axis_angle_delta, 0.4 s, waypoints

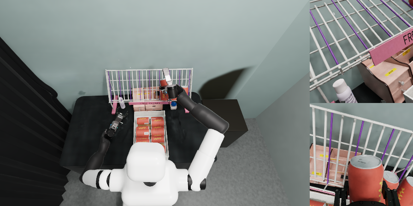R 656 -97 384, 72 11 -69, 25 -96 11, 63. L 593 263 125, 96 -27 -11, -29 -87 -41, 72. Camera -101 -23 1324, 54 0 -84, 1 -100 0

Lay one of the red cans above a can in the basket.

right position: 3.7 -0.1 2.7; rotation: 0.48 -0.40 -0.78 15.0; gripper: 5.1
